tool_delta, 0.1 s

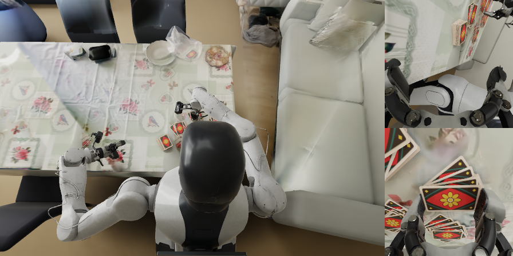R 19 1196 529, -10 99 2, 14 -1 99, 80. L -387 1113 291, 72 58 39, 51 -82 27, 120. Camera 1228, 0 94 35, 100 0 0

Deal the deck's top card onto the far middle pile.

R494506511500500503496 L500500500500500500501
